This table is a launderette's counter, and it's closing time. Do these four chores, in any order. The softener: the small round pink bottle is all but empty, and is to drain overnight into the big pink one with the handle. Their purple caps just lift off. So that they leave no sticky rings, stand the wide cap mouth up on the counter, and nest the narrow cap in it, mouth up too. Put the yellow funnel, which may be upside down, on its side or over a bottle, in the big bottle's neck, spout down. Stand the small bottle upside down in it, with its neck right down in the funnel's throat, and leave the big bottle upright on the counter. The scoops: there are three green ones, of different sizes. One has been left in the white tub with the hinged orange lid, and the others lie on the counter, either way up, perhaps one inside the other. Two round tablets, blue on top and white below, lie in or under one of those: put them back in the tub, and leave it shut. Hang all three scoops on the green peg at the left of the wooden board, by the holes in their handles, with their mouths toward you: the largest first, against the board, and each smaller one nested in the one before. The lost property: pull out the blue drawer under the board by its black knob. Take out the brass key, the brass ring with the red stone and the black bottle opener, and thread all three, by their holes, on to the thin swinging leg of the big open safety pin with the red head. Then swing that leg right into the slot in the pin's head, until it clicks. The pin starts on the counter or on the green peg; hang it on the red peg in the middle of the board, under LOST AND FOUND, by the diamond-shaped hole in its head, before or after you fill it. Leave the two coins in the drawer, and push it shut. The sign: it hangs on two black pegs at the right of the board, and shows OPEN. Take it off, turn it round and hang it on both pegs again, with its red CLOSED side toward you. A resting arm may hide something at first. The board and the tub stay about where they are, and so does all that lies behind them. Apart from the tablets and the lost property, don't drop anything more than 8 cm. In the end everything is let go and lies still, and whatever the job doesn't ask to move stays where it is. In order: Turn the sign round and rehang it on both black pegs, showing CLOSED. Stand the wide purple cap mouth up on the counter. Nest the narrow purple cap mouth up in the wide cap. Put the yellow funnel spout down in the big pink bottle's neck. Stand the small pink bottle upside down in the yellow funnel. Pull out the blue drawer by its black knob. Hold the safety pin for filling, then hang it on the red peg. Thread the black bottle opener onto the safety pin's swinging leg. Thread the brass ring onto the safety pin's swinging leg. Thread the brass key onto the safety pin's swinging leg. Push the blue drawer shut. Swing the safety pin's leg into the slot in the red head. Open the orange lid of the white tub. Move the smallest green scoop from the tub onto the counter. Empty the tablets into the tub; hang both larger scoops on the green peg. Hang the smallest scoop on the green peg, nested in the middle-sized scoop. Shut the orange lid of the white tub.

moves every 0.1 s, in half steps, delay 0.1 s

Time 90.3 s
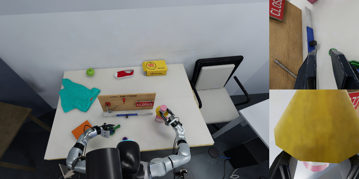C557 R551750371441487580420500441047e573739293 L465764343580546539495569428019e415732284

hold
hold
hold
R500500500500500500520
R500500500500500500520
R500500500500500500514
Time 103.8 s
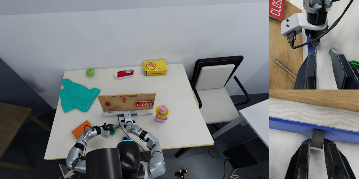C557 R485790373483563576597500522018e531754313 L465764343580546539495569428019e415732284

R498500456
R498500454
R499500452
R499500450
R498500454
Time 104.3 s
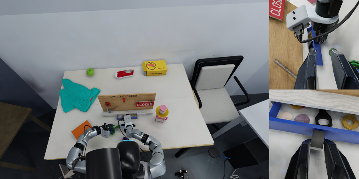C557 R485790364483562577598500522018e534757310 L465764343580546539495569428019e415732284

R498500460
R498500466
R497502476
R497502478
R497502478
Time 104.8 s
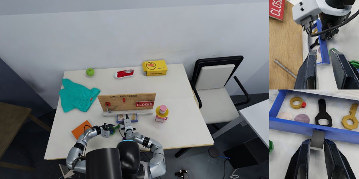C557 R486790359483562577598499522018e536760307 L465764343580546539495569428019e415732284

R497502476
R499502478
R499502478
R499502482
R499502488
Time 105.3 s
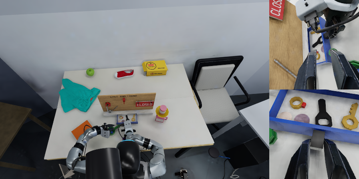C557 R486790355483562576598499522018e537761306 L465764343580546539495569428019e415732284

R498502492
R498502492
R498502492
R498502494
R498502496
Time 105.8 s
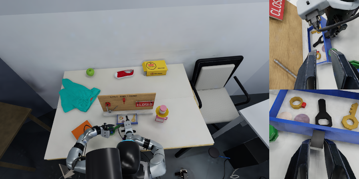C557 R486790355483562576598499522018e537761306 L465764343580546539495569428019e415732284

R498502496
R498502496
R498502498
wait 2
R498502498498498502522 L496496508501488490534
R498502498498498502522 L493492518499476478534
